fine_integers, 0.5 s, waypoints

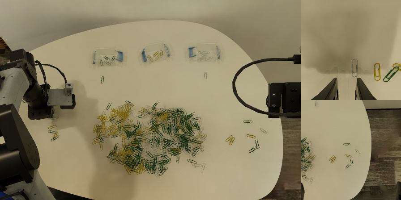R 273 -281 293, 43 -1 -90, -1 -100 0, 98. L 362 356 34, 2 2 -100, -97 -22 -3, 22. Camera 3 -5 853, 44 4 -90, 2 -100 -4
27258,-28059,29299,30583,-210,6905,9809,36229,35561,3402,-24319,19389,-45,2176

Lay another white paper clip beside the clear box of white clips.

27249,-28044,29307,30589,-209,6906,9820,35348,35324,2666,-24544,19758,51,2190
